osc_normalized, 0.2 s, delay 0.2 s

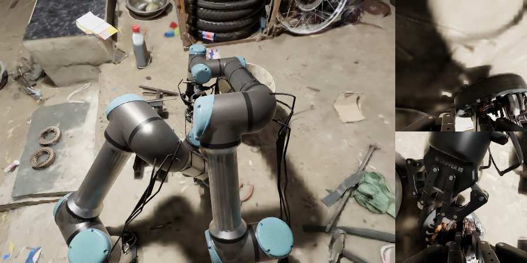R 659 -57 59, -24 13 -96, -18 97 17, 21. L 638 -115 22, 80 -14 -58, 34 91 25, 27. Camera -120 -47 1004, 56 -2 -83, -7 -100 -2

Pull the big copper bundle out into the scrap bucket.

[0.005, 0.001, 0.066, 0.000, 0.000, 0.000, 1.00, 0.000, 0.000, 0.000, 0.000, 0.000, 0.000, 1.00]
